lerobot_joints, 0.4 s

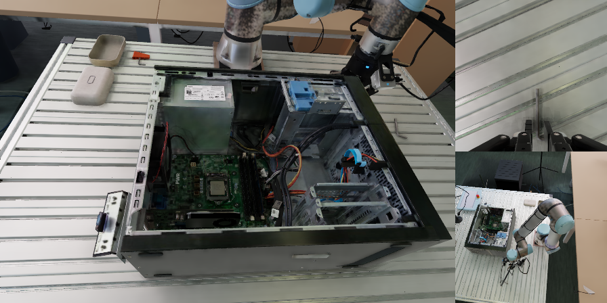R joints 120 -91 144 -143 -90 54, -281 214 21, 0 0 -100, -91 41 0, 18. Camera 129 734 483, -12 -59 -80, -99 6 10
{"j1.pos": 120.4, "j2.pos": -91.3, "j3.pos": 144.1, "j4.pos": -142.7, "j5.pos": -89.6, "j6.pos": 54.5, "grip.pos": 20}

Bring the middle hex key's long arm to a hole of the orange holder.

{"j1.pos": 120.4, "j2.pos": -90.0, "j3.pos": 144.6, "j4.pos": -144.4, "j5.pos": -89.5, "j6.pos": 54.3, "grip.pos": 20}
